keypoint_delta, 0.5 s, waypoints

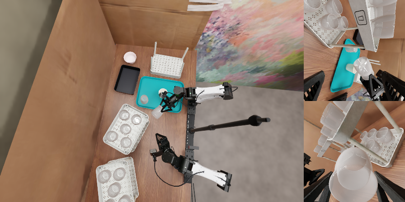R 71 1069 237, -78 26 -57, -19 78 60, 60. L 45 1024 24, -50 49 71, -17 -86 48, 90. Camera 1310, 0 96 27, 100 0 0

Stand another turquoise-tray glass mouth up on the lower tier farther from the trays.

R505498470505465507500445464 L530458521509491506544494534
